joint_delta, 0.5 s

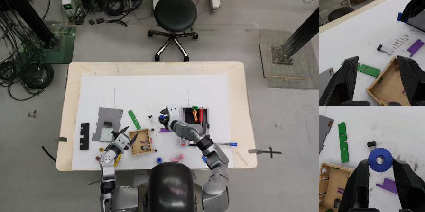R joints -46 -21 35 14 81 45 -28, 332 13 92, 47 48 -74, 31 -87 -38, 25. L joints 9 21 11 -14 -2 7 -46, 266 150 123, 76 -54 -36, -61 -78 -14, 46. Camera 65 38 1115, 31 -1 -95, -1 -100 1

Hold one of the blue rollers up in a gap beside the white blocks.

R506485482494533513615475 L436484398564570400506501
